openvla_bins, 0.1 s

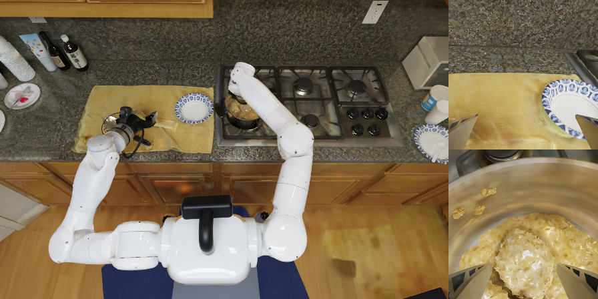R 101 -224 1239, 13 10 99, 94 30 -16, 52. L -327 -162 1105, 22 -57 79, 97 10 -20, 85. Camera 1075, 1 -48 -87

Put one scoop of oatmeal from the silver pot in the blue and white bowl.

128 129 132 128 128 128 156 128 128 128 128 128 128 255
